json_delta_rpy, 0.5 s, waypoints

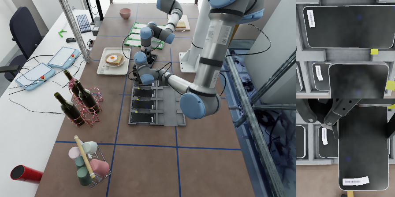R 423 165 99, -1 0 -100, 100 -1 -1, 11. L 443 280 87, -1 -35 -94, 100 -1 -1, 76. Camera 369 1127 995, 3 -58 -82, -100 -4 -1

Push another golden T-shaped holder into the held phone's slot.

{"right": {"position": {"x": 0.2, "y": 3.7, "z": -0.2}, "rotation": {"roll": -0.1, "pitch": -0.1, "yaw": -0.1}, "grip": 0.12}, "left": {"position": {"x": 0.2, "y": 0.2, "z": -0.2}, "grip": 0.41}}
